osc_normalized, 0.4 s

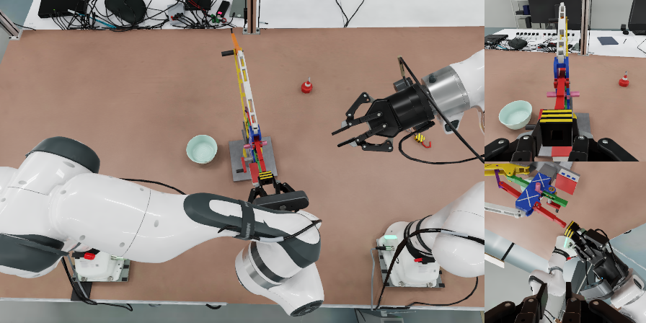R 168 -188 486, -17 80 -58, -83 -43 -35, 26. L 134 -34 290, 88 18 -43, 19 -98 -2, 35. Camera -124 9 1060, 38 3 -93, 2 -100 -3

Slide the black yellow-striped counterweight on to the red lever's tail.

[0.000, 0.000, 0.000, 0.000, 0.000, 0.000, 0.42, 0.032, 0.006, -0.006, 0.000, 0.000, 0.000, 1.00]
